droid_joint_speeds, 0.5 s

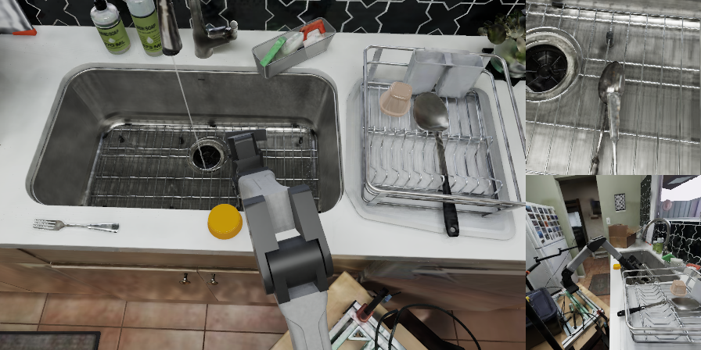R joints -28 145 92 0 5 8, 479 -260 138, 50 -35 -80, -60 -80 -2, 19. Camera 150 0 1001, 33 -31 -89, -69 -73 0

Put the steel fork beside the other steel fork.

[0.00, 0.01, 0.00, 0.00, 0.01, 0.01, 0.73]
